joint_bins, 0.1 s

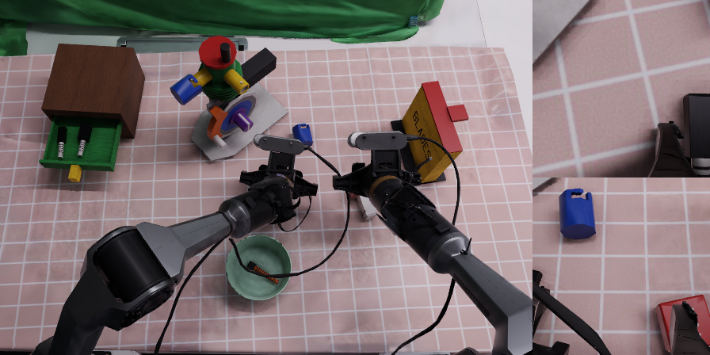R joints 23 83 -46 -31 24 46, 348 -189 113, 60 5 -79, 7 -100 -1, 30. L joints -52 123 -84 38 37 -71, 372 -39 17, 53 -9 -84, -17 -99 -1, 29. Camera 10 -3 912, 37 -1 -93, 1 -100 1

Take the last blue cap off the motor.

127 124 136 123 127 134 76 129 122 133 128 126 131 78
